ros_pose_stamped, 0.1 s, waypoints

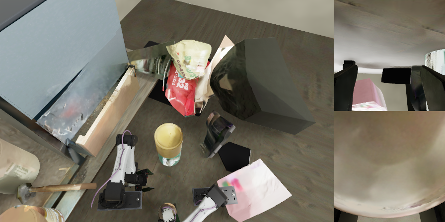R -122 -14 38, 43 4 -90, 24 -97 7, 70. L 144 105 59, 1 -47 -88, 100 6 -2, 87. Camera -100 -9 1383, 52 -1 -86, -4 -100 -2
right_pose: {position: {x: -0.1216, y: -0.0139, z: 0.0377}, orientation: {x: 0.966, y: 0.127, z: 0.223, w: 0.008}}
right_gripper: {position: 0.0696}
left_pose: {position: {x: 0.1438, y: 0.1050, z: 0.0587}, orientation: {x: 0.663, y: 0.708, z: -0.174, w: 0.172}}
left_gripper: {position: 0.0870}

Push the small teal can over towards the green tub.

right_pose: {position: {x: -0.0909, y: -0.0155, z: 0.0386}, orientation: {x: 0.966, y: 0.098, z: 0.241, w: 0.015}}
right_gripper: {position: 0.0691}
left_pose: {position: {x: 0.1453, y: 0.1044, z: 0.0603}, orientation: {x: 0.661, y: 0.707, z: -0.174, w: 0.183}}
